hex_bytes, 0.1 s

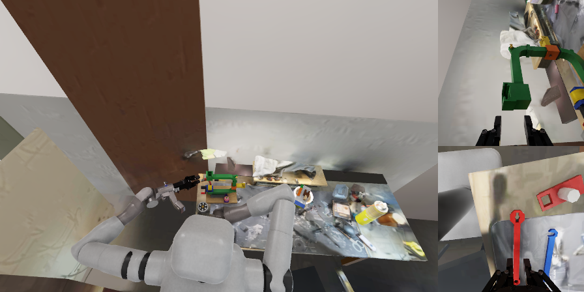R 12 1153 328, 1 100 5, 17 -5 98, 14. L -99 942 563, 89 10 45, -4 99 -13, 32. Camera 1193, 2 76 65, 100 -2 0

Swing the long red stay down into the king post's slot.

80F81282F7AE7F1803CD48008008008008008008D0
